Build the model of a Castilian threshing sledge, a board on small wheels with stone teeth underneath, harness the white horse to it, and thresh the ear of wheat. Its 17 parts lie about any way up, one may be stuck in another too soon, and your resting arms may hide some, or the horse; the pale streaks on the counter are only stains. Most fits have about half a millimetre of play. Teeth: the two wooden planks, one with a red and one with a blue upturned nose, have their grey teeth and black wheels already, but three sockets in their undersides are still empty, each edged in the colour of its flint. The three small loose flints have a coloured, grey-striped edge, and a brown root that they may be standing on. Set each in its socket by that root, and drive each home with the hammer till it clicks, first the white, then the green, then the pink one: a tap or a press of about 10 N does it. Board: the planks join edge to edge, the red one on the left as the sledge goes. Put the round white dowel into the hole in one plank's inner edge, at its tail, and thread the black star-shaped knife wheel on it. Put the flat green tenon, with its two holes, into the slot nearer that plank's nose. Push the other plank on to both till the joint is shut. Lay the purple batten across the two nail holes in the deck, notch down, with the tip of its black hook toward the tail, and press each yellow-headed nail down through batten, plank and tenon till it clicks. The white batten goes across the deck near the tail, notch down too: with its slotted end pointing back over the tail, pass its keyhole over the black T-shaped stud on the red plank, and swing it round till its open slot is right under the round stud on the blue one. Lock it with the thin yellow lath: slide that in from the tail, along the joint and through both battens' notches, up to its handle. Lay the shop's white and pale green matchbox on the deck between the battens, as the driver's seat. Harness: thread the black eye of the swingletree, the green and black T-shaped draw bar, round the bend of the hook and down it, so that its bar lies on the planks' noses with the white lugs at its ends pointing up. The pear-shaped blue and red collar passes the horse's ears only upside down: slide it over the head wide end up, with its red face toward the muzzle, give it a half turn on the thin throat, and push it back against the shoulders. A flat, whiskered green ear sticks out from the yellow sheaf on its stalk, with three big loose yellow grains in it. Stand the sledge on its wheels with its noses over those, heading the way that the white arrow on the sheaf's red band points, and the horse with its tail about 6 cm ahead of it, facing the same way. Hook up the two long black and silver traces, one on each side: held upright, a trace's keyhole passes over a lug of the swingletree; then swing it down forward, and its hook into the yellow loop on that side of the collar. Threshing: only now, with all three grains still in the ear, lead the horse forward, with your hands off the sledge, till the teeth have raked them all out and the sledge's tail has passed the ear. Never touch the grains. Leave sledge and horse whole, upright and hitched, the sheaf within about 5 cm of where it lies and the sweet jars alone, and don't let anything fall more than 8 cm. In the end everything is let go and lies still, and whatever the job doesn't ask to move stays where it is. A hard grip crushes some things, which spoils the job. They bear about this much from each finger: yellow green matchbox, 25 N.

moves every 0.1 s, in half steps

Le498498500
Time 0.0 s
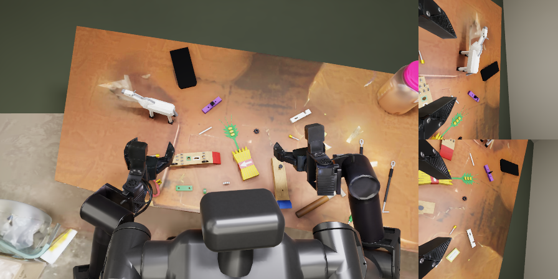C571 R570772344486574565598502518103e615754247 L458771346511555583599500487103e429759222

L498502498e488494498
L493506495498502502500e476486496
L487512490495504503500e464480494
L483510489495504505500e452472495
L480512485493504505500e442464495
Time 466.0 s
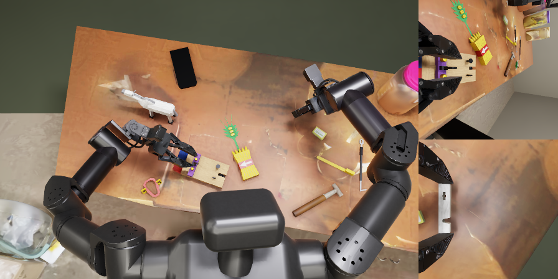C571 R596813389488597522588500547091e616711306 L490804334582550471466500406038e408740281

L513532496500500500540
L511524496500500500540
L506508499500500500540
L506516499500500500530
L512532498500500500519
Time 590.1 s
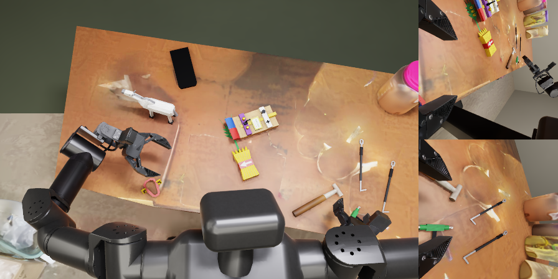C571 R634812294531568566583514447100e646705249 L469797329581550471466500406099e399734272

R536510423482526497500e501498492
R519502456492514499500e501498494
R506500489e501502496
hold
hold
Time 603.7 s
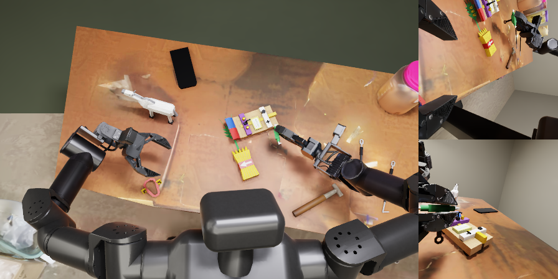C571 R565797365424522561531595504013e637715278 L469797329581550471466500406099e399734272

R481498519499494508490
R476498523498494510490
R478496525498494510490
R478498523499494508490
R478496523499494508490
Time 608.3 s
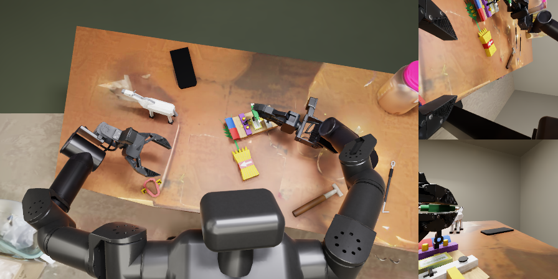C571 R545794384409500542500600500013e606730304 L469797329581550471466500406099e399734272

R496496499
R494496497500500502490
R498496498
R496496497
R496496497
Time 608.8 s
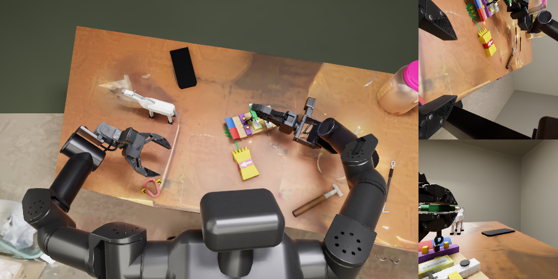C571 R543793383409500542500600500013e606729304 L469797329581550471466500406099e399734272

R498496500
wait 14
R502500500
hold
R500500500
R498500500
R496500497
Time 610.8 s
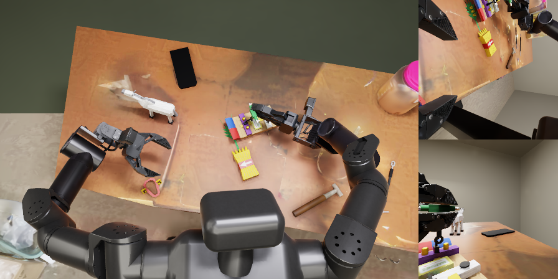C571 R543793383409500542500600500013e607729304 L469797329581550471466500406099e399734272

R496500497
hold
R498500500
hold
R498498500
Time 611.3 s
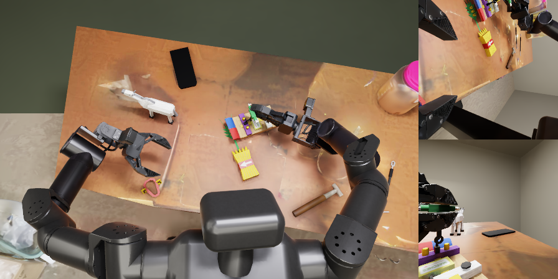C571 R542793383409500542500600500013e608729304 L469797329581550471466500406099e399734272

R498500500
R496500499
R496500499
R494500497
R494500497
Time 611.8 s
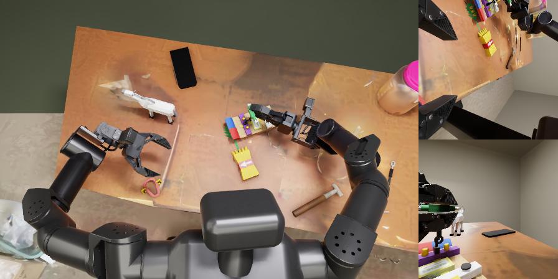C571 R541792383409500542500600500013e608729304 L469797329581550471466500406099e399734272

R492500497
R492500497
R494500497
R494500497
R496500499
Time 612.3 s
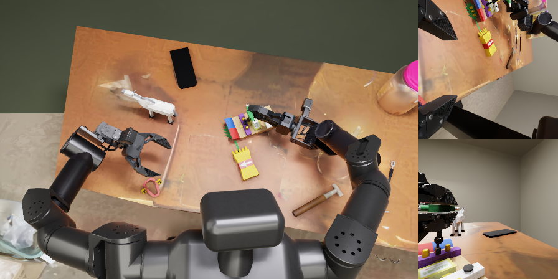C571 R540792382409500542500600500013e609728304 L469797329581550471466500406099e399734272

hold
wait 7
R496500497
R492500497
R494500497
R498500498503502496490
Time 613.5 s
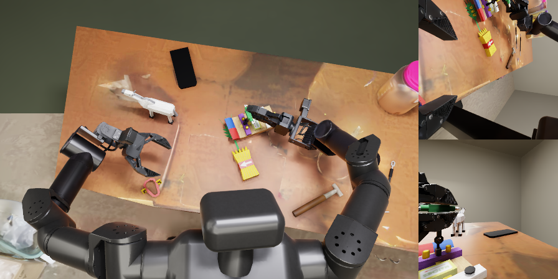C571 R538793382409500542500600500013e609728303 L469797329581550471466500406099e399734272

R496500497503502492490
R495498495504500490490
R495498495504500488490
R495498495504500488490
R495498495504498490490
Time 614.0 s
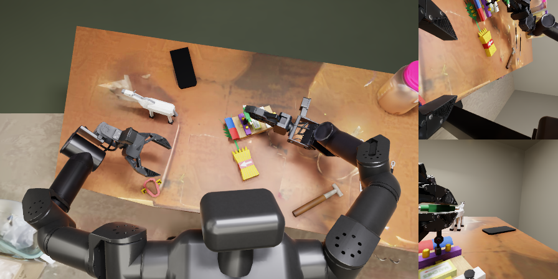C571 R537793382410507543509600503013e614725302 L469797329581550471466500406099e399734272

R496498497503498492490
R496498497505500491490
R495500495506500489490
R495500495504500488490
R495498495504500488490
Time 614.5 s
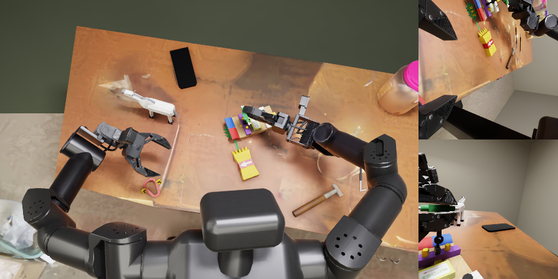C571 R535793381411514543519598507013e617721301 L469797329581550471466500406099e399734272

R495498495504500490490
R495498495504500490490
R495500495504498490490
R495500495505498491490
R495500495505500491490
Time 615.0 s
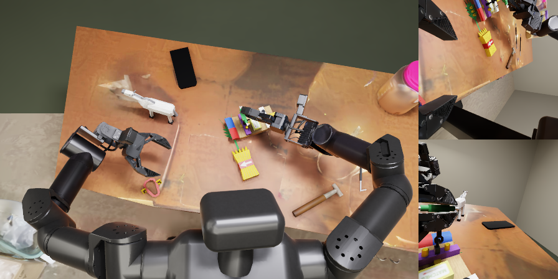C571 R534793381412520543527596510013e620719300 L469797329581550471466500406099e399734272

R495500495504500490490
R495500495504500488490
R495500495506500489490
R495500495504500490490
R495500495503500492490
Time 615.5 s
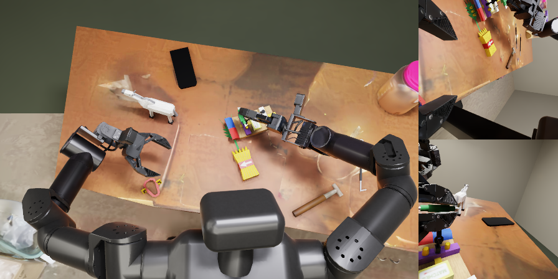C571 R532794380415527545536592513013e622717299 L469797329581550471466500406099e399734272

R495500495504498490490
R495502495504498488490
R494500497506500489490
R495500495505500491490
R495500495504500490490
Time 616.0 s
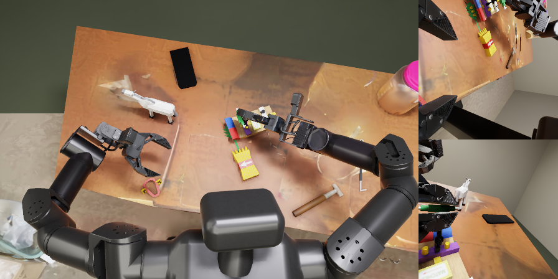C571 R530794379418534546546587517013e623715299 L469797329581550471466500406099e399734272

R495502495504500488490
R495500495504498490490
R495500495503498492490
R494502497505500491490
R495502495505500491490
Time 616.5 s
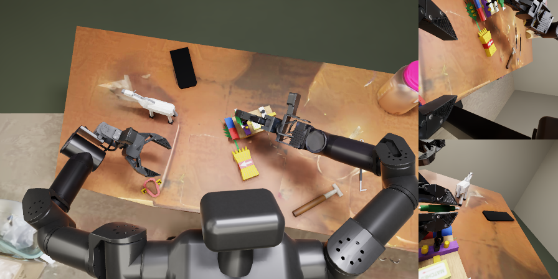C571 R529795379421540547554582520013e623714299 L469797329581550471466500406099e399734272

R495502495504500490490
R494502497504500488490
R493502495504500488490
R495502495503498492490
R495502495503498492490
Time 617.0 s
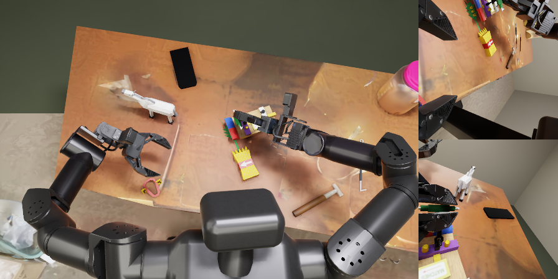C571 R528796378425546548561576522013e623712299 L469797329581550471466500406099e399734272

R494504497506500489490
R491502495506500489490
R489504492504498490490
R489502494504498490490
R490502496504498490490
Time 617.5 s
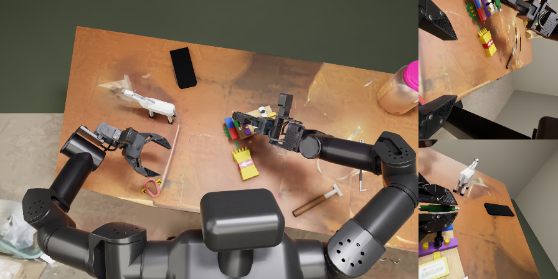C571 R527797378430552550569568525013e623712300 L469797329581550471466500406099e399734272

R491502495503498492490
R493504495504500490490
R493504495506500489490
R491502495505498491490
R491504495504498490490
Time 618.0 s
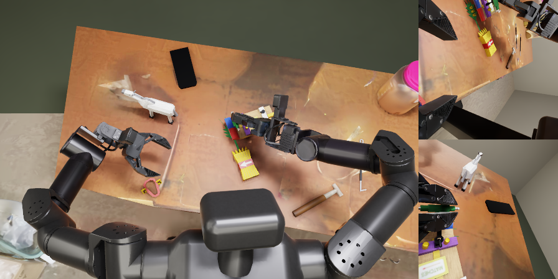C571 R526798377435555552574562527013e622711301 L469797329581550471466500406099e399734272

R490504496504498488490
R490504496504498488490
R493502495503498492490
R493504495503500492490
R492506497505500491490
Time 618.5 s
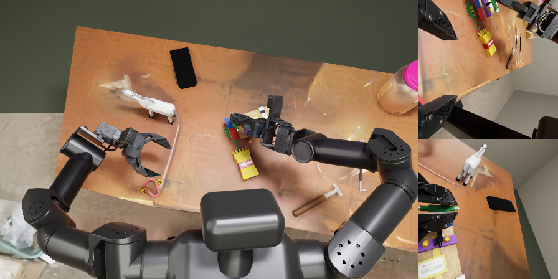C571 R525800377441560554580553529013e620711303 L469797329581550471466500406099e399734272

R489504494505498491490
R493506495504498488490
R493504495504498488490
R491504495504498488490
R493504495503498492490
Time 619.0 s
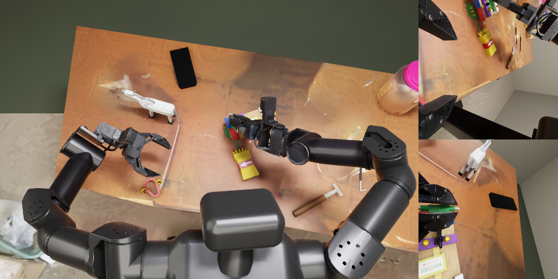C571 R524801377447564556585543531013e618710305 L469797329581550471466500406099e399734272

R492504497503498492490
R494506497504500490490
R491504495505500491490
R493506495505498491490
R493508495504498488490
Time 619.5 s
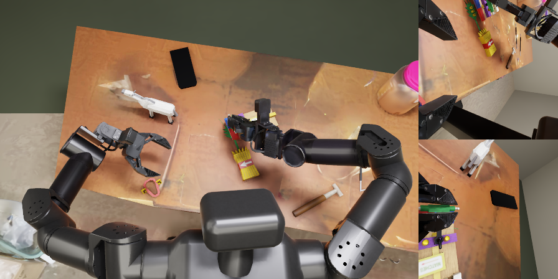C571 R523803377453566559588534532013e616710307 L469797329581550471466500406099e399734272

R493506495504498488490
R491504495503498492490
R495506495503498492490
R495506495504498490490
R494506497504500488490
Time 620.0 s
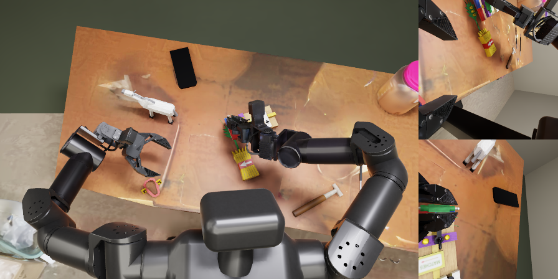C571 R523804376459568561591526533013e613710309 L469797329581550471466500406099e399734272

R493506495504498488490
R491508495504498488490
R495508495504498488490
R493506495503498492490
R496506497503498492490
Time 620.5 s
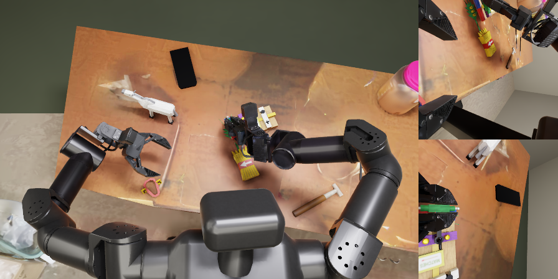C571 R522806376466570563593515534013e609711311 L469797329581550471466500406099e399734272

R496508497504498490490
R496508497504498488490
R496508497504500488490
R496508497506500489490
R496508497506498489490
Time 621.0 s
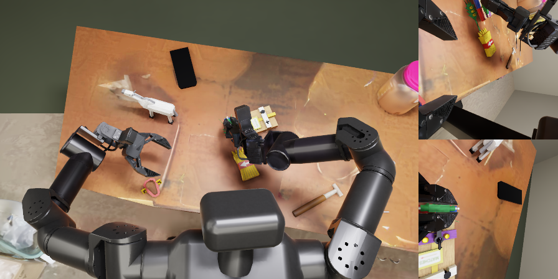C571 R522808376473570566594504534013e605711313 L469797329581550471466500406099e399734272

R497508495504498490490
R497508495
R496508497
R498510498
R499510496
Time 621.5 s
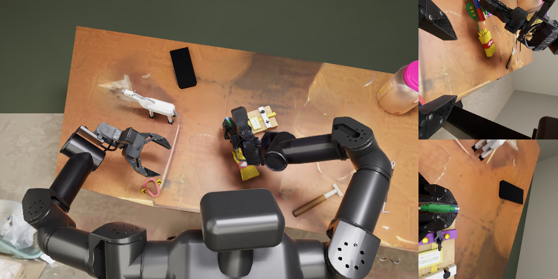C571 R521809376475570567594500534013e603712314 L469797329581550471466500406099e399734272

R499510496
R496510497
R498508498
R499504496
R499502496
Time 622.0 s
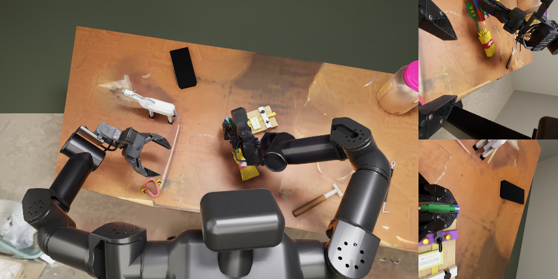C571 R521811376475570567594500534013e603712314 L469797329581550471466500406099e399734272

hold
R498502498
R498502498
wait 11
R500500500500500500514
R500500500500500500509
R500500500500500500506
hold
hold
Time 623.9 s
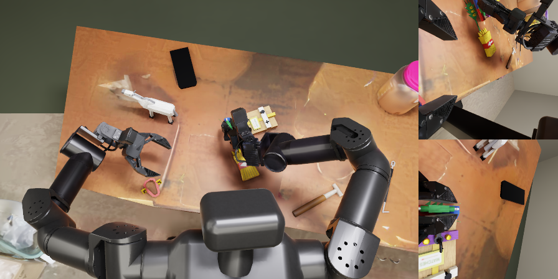C571 R521811376475570567594500535021e603712314 L469797329581550471466500406099e399734272

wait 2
R504480488
R507462479
R508456489500500500515
R504458501500500500515
R503472505500500500511
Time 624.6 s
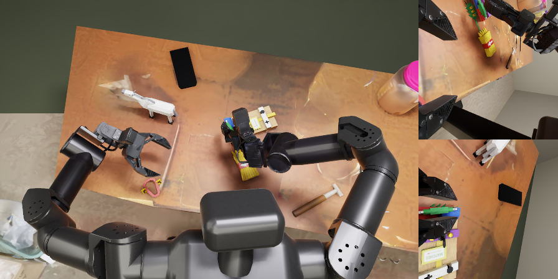C571 R521803372475571566594501535033e606708313 L469797329581550471466500406099e399734272

R503486505
R506498503
R504500503
R504500503
R504498503
R504500503
R506500503
R504498503
R504498503
R504500503
R506500503
R504498503
R504498503
R504500503
R506500503
R504498503
R504498503
R504500503
R504498503
R504498503
R504500503
R506500503
R504498503
R504498503
R504498503
R504498503
R504498503
R504500503
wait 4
R502512500500496500495
R502522500500488500495
R505532497500486498500
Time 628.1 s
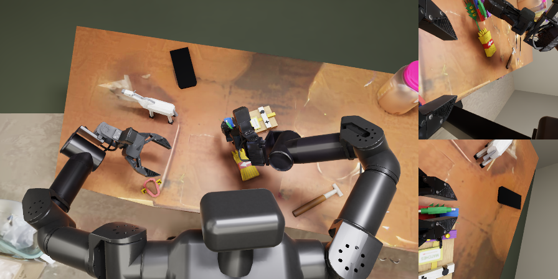C571 R521805373471570565591501540032e607708313 L469797329581550471466500406099e399734272

R504532499500486498500
R500528498498492498500
R500522502
R494518501
R493518503
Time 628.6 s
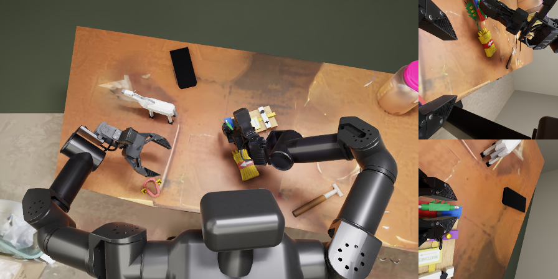C571 R522810374469571563590500544031e606710313 L469797329581550471466500406099e399734272

R494512501500500500469
R494506497500500500469
R496502497500500502480
R496500497500498502488
R496500497500498500488
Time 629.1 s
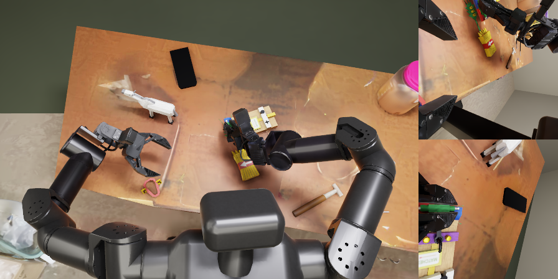C571 R521811374468571563590500544013e605711313 L469797329581550471466500406099e399734272

R498500500500500500488
R499500504500508500490
R499502506500514500490
R493502507500516500490
R491502507500516500490
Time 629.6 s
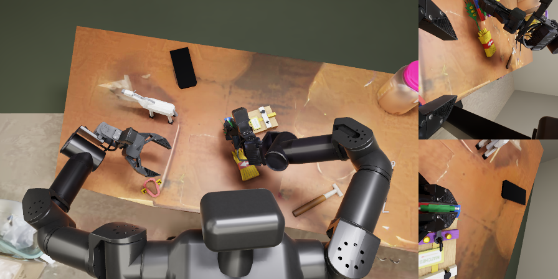C571 R522811376476571566594499535013e603712314 L469797329581550471466500406099e399734272

R492500501500508502520
R492500497500500502520
R496500497500500500517
R498500498500500500507
R496500497
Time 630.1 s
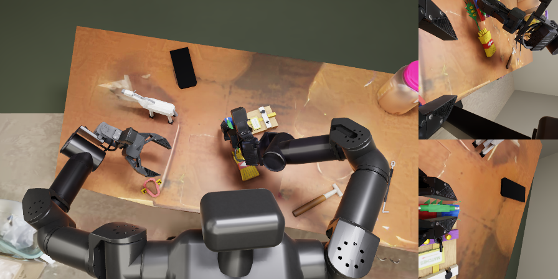C571 R522811376477571567595499533032e602713314 L469797329581550471466500406099e399734272

R494500497
R496500497
R496500497
R496488497
R496476497
R500468502
R499466504
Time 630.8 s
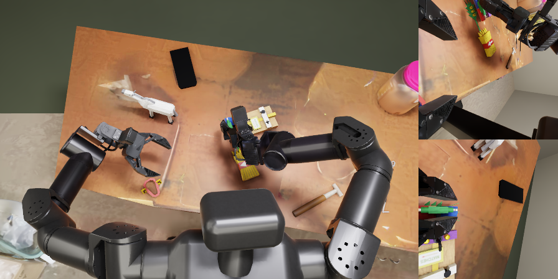C571 R521807376477571567594500533032e604710314 L469797329581550471466500406099e399734272

R500456502
R500446502
R499440504
R497438504
R497462504
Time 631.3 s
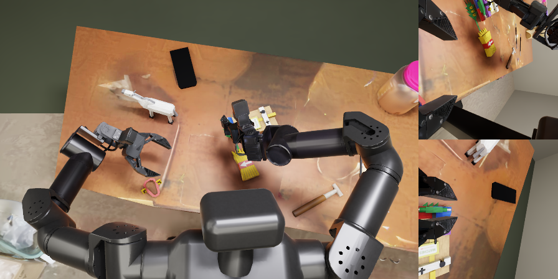C571 R521795376477571567594500533032e607704314 L469797329581550471466500406099e399734272

R499484504
hold
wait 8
R510502498
R523504494502502500500
R529504494
